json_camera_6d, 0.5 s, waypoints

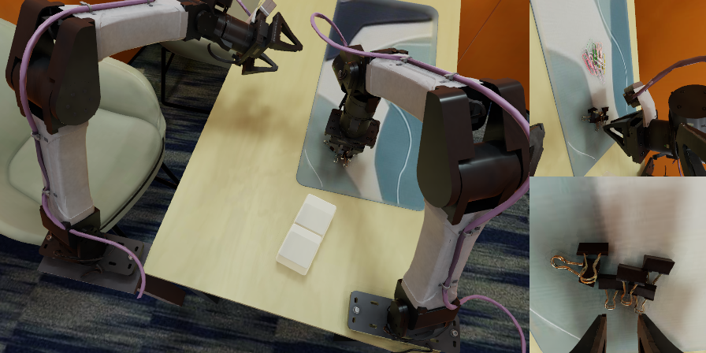R 179 -60 767, 0 48 88, 94 30 -16, 20. L 40 -252 714, 87 22 44, 48 -15 -86, 90. Camera 707, 0 -44 -90
{"right": {"position": [0.179, -0.060, 0.767], "rotation": [0.340, -0.825, 0.450, 0.940, 0.300, -0.161], "gripper": 0.020}, "left": {"position": [0.040, -0.252, 0.714], "rotation": [0.125, -0.962, 0.241, 0.481, -0.154, -0.863], "gripper": 0.090}}

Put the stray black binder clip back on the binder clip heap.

{"right": {"position": [0.192, -0.117, 0.668], "rotation": [0.348, -0.837, 0.423, 0.938, 0.313, -0.152], "gripper": 0.090}, "left": {"position": [0.040, -0.252, 0.714], "rotation": [0.125, -0.962, 0.244, 0.482, -0.156, -0.862], "gripper": 0.090}}
